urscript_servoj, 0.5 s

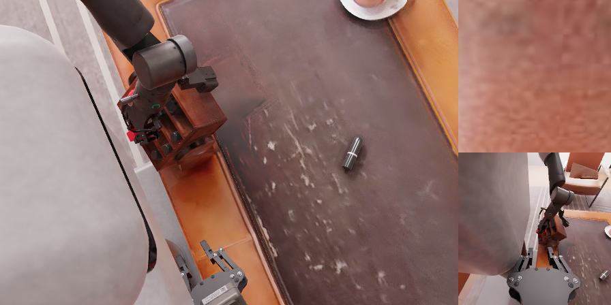R joints -3 83 -53 -134 26 -9 29, 105 -41 371, -10 90 -42, 99 11 0, 31. L joints -26 58 88 -104 -132 28 57, 85 229 102, -37 -4 -93, 9 -100 1, 20. Camera 141 -73 1124, 9 19 -98, 91 -42 0
servoj([-0.0479, 1.4478, -0.9268, -2.3439, 0.4459, -0.1530, 0.5047]) # right
rq_move(147) # right
servoj([-0.4609, 1.0067, 1.5361, -1.8216, -2.2992, 0.4927, 0.9969]) # left
rq_move(185) # left

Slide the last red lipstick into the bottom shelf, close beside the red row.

rq_move(146) # right
servoj([-0.4649, 1.0146, 1.5330, -1.8111, -2.3048, 0.5157, 0.9823]) # left
rq_move(142) # left
